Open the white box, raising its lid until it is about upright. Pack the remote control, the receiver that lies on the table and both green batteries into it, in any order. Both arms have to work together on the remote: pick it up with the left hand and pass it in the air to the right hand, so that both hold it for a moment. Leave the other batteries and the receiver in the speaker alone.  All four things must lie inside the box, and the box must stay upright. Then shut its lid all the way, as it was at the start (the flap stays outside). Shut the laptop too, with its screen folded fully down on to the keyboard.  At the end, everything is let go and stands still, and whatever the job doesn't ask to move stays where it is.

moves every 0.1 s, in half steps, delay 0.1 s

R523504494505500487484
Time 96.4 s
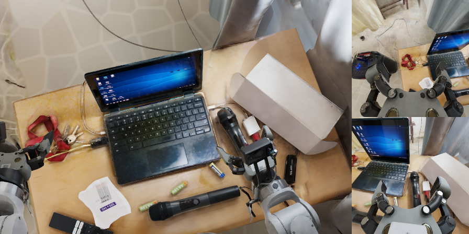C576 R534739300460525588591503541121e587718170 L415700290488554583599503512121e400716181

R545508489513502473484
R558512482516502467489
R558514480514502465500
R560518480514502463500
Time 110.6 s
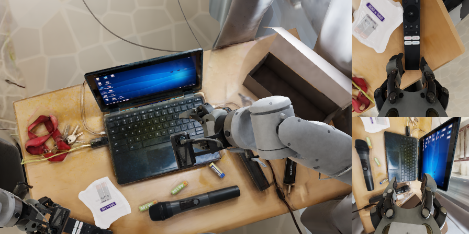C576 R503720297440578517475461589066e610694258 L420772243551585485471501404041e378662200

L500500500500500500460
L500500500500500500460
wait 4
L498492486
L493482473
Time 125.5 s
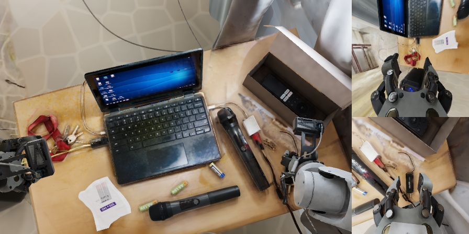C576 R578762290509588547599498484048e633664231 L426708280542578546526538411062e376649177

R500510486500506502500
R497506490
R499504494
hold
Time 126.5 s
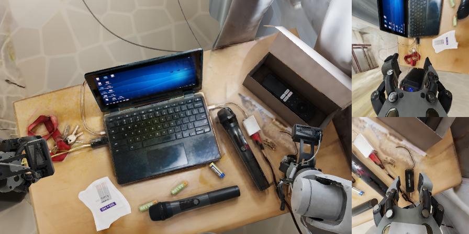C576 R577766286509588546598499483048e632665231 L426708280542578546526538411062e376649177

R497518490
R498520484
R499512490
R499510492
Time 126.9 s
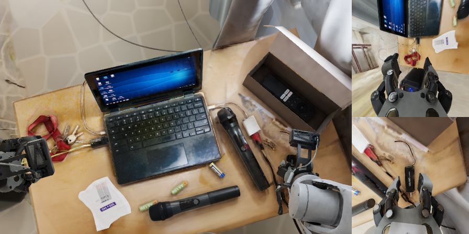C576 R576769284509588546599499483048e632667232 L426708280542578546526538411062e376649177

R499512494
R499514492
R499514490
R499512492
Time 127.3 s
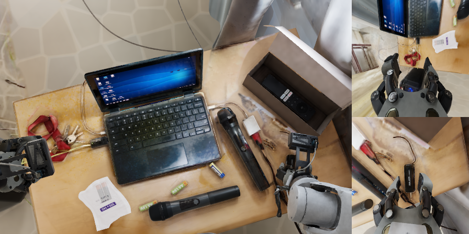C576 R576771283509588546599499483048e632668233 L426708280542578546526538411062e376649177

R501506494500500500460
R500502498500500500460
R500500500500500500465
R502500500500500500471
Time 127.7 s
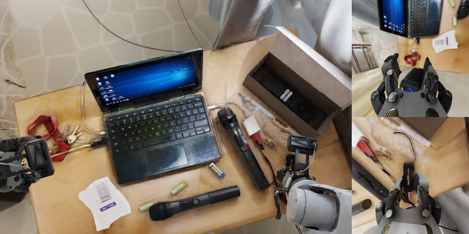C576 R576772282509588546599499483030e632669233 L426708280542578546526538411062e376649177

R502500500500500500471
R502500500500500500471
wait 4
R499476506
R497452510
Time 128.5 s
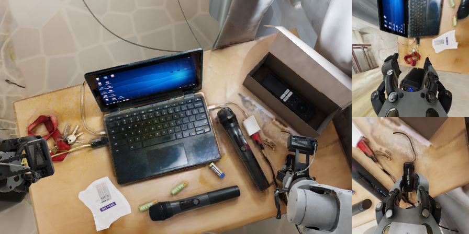C576 R576772282509588546599499483030e632668233 L426708280542578546526538411062e376649177

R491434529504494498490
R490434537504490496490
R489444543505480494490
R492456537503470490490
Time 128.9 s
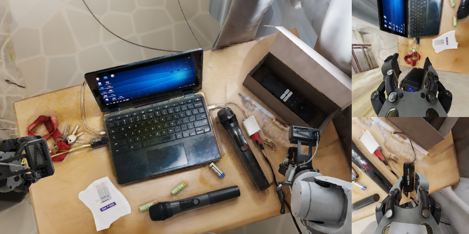C576 R575761287507588547599497489022e633662231 L426708280542578546526538411062e376649177

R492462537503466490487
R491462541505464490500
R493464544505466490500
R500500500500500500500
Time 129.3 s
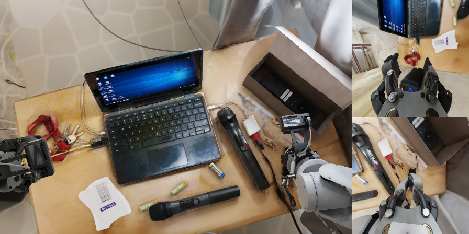C576 R572754294501587550599491514000e633658230 L426708280542578546526538411062e376649177

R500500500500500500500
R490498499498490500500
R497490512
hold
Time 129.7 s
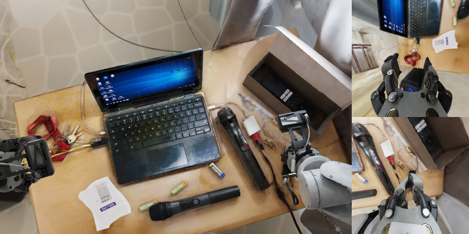C576 R572753294500587550598490518000e632657230 L426708280542578546526538411062e376649177

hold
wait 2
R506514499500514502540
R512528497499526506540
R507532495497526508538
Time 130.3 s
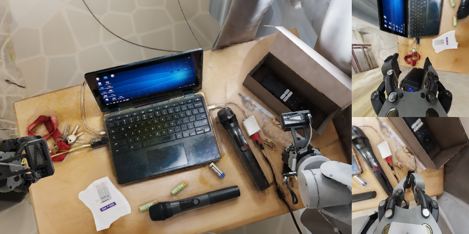C576 R574755295502587550599491511019e632658230 L426708280542578546526538411062e376649177

R506526499497524506519
R504522500499518506507
R502516500500512504500
R502512498500510504500
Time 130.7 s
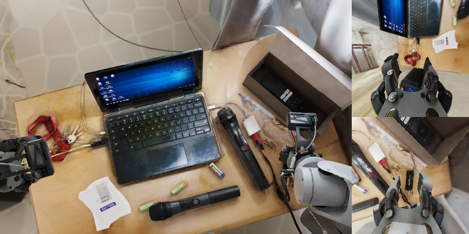C576 R576760294507587548600495495047e632663232 L426708280542578546526538411062e376649177

R502512500500512504500
R502514498500512504500
R502514500500512504500
R502512500500510502500
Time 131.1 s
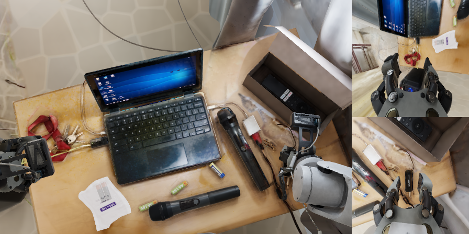C576 R577763294508588547599498486047e632665232 L426708280542578546526538411062e376649177

R500506502
hold
hold
hold
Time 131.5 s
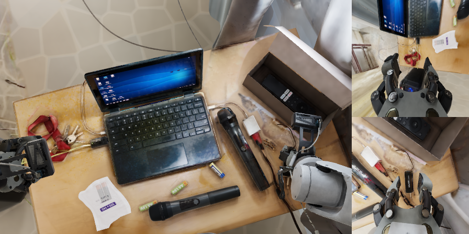C576 R577764294509588547599498483047e632666233 L426708280542578546526538411062e376649177

hold
R495512491
R492522481500496502500
R494520481
R498518484
R497518488
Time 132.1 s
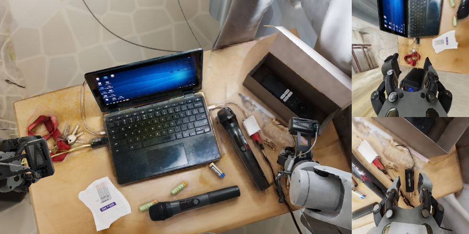C576 R576766292508588547599499485047e632667233 L426708280542578546526538411062e376649177

R496522483
R497514488
R497512490
R497512492
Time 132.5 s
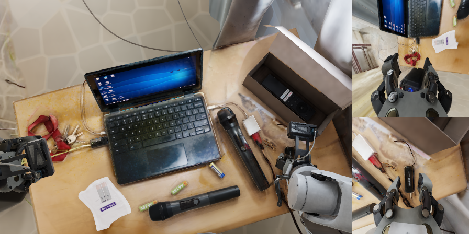C576 R576769290508588547599499485047e632669234 L426708280542578546526538411062e376649177

R497514490
R497514488
R497514488
R497508492498500500460
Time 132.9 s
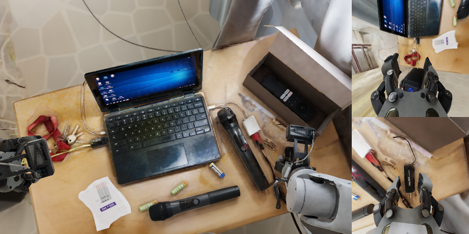C576 R575772288508588547599499485047e632670234 L426708280542578546526538411062e376649177

R498504496498500500460
R500500500500500500465
R498500500500500500471
R498500500500500500471
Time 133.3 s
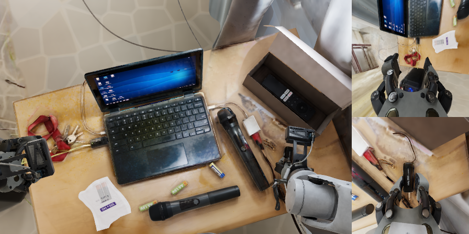C576 R575772288508588547599499485029e631670234 L426708280542578546526538411062e376649177

R498500500500500500471
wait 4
R492476501
R486452502
R484432514502494500490
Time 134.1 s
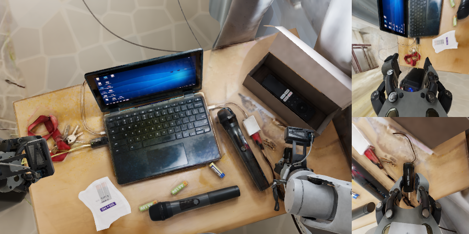C576 R574770287508588546599499485029e632669234 L426708280542578546526538411062e376649177

R488428517502488496490
R494442521505478490490
R497456526504468486490
R499464526504464486490
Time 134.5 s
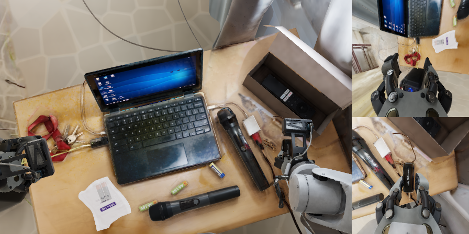C576 R571758291504588548600497498029e632661233 L426708280542578546526538411062e376649177

R501464530505464489490e491440509
R503466528503464488490e487434511
R507470529504464486490
R512472536505464487490
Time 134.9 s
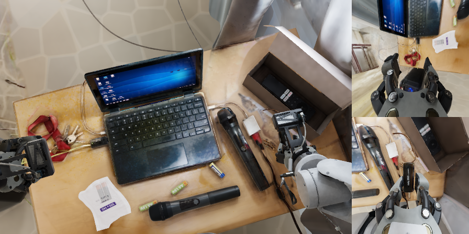C576 R569751296496586550597490524029e630652234 L426708280542578546526538411062e376649177

R515472544505464487490
R526478555504466486490
R531482564505468489490
R539488567505472489490
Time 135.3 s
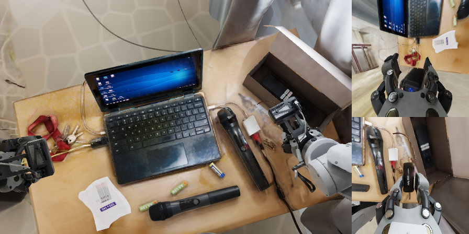C576 R570747304489586550586483548029e628644234 L426708280542578546526538411062e376649177

R541494565503474488490
R541498567503474490490
R539500567503476490490
R536518558497480488490
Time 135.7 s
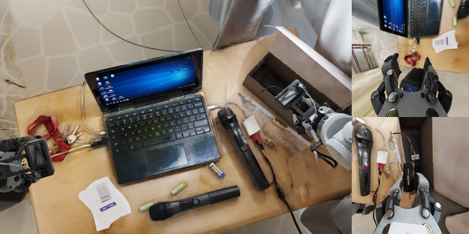C576 R577746317484586549572476565029e628644236 L426708280542578546526538411062e376649177

R531534550491484487490
R517526526495492493490
R509532513492500495490
R507538509491500491490
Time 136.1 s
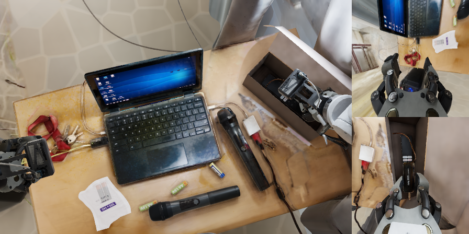C576 R582750325486589544564474572029e628653240 L426708280542578546526538411062e376649177

R507542507491500493490
R506534499491500493490
R506526501493500493490
R506522505495498493490
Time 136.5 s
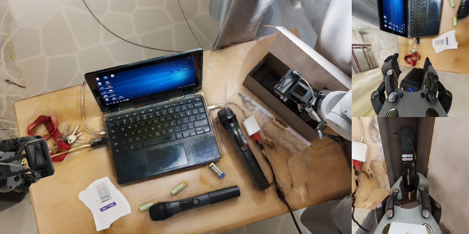C576 R583757326490592539563476574029e626656245 L426708280542578546526538411062e376649177

R506518505495498493490
R504516504497498494490
R502514504496498496490
R504514502496500496490
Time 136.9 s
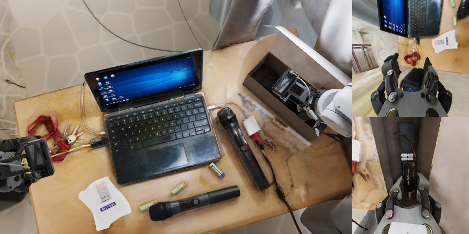C576 R584761326493593536562476575029e623654251 L426708280542578546526538411062e376649177

R504514504496500496490
R500508504
R500502504500498498514
R500500504500498498507
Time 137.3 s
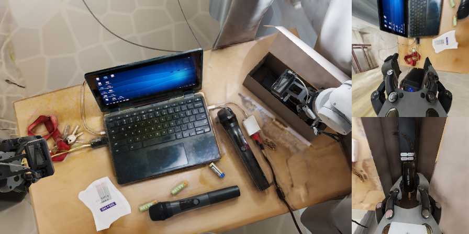C576 R585763326495594533562477575030e621653253 L426708280542578546526538411062e376649177

R500500502500498498505
hold
hold
hold
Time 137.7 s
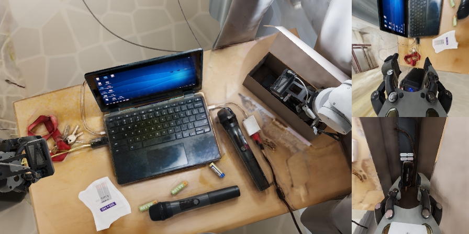C576 R585763327495594534561476575036e621653253 L426708280542578546526538411062e376649177

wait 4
R495474493
R491450489
R485430490
R485428490
R472436483502494502500
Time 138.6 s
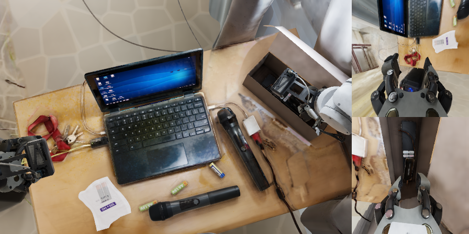C576 R583754324496594533561476576036e623651249 L426708280542578546526538411062e376649177

R462446478500488502500e519510470
R449468468498478502489e510508485
R439486467498474504489
R438498463494470501493
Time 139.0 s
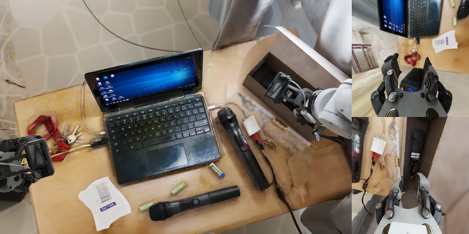C576 R575746318492595531552478582030e626651244 L426708280542578546526538411062e376649177

R440502463494470499500
R440504459494470499500
R440506457494468499500
R442504459494468497500
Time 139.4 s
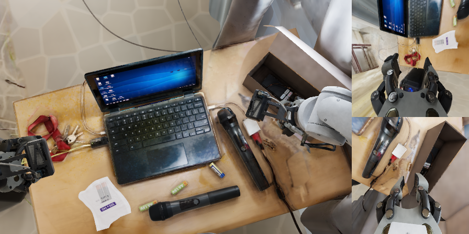C576 R563746310486596524533481592026e623648248 L426708280542578546526538411062e376649177

R442506459494468497500
R440506461494468499500
R440506459494468499500
R442504459494466497500
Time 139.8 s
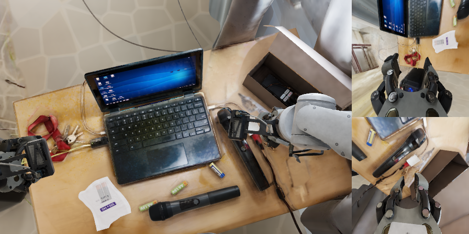C576 R551746302481597517512485598026e618643254 L426708280542578546526538411062e376649177

R442504457494466497500
R442506459494468497500e462492536
R440506459492468499500
R440506459492468499500
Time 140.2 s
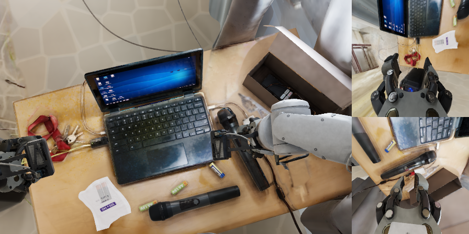C576 R539747294479597508488489599026e610640260 L426708280542578546526538411062e376649177

R442506461494468497500
R442506461496468498500
R440504461494468499500
R442506461494468499500
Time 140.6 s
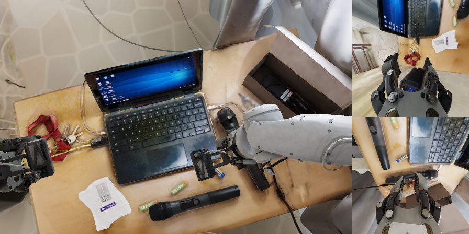C576 R527748286479598499466493594026e600639267 L426708280542578546526538411062e376649177

R442508463496470500500
R442516461496474498500
R442520461496476498500
R446530464496480500500
